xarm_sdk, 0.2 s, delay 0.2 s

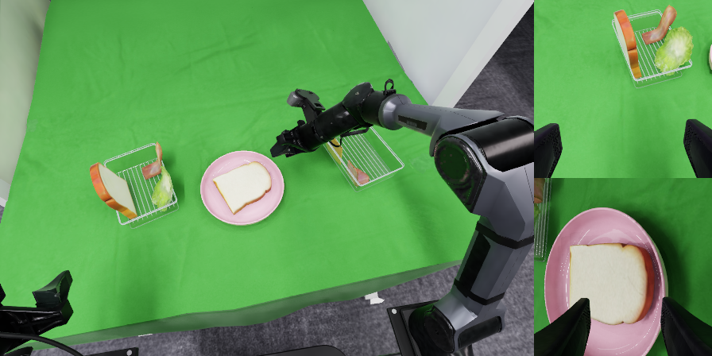R 407 -101 104, 16 66 -74, 33 -74 -59, 46. L 142 307 264, 76 2 -65, 2 -100 -1, 81. Camera 11 1 692, 49 -8 -87, -17 -99 0
right.set_servo_cartesian([407.4, -100.8, 104.3, -141.5, -19.6, 9.1])
right.set_gripper_position(389)
left.set_servo_cartesian([142.0, 306.5, 263.8, -179.3, -49.5, 0.8])
left.set_gripper_position(694)

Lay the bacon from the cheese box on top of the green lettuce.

right.set_servo_cartesian([394.3, -130.5, 110.6, -152.1, -18.7, 11.1])
right.set_gripper_position(346)
left.set_servo_cartesian([196.2, 288.5, 277.9, -186.2, -41.4, 7.9])
left.set_gripper_position(544)
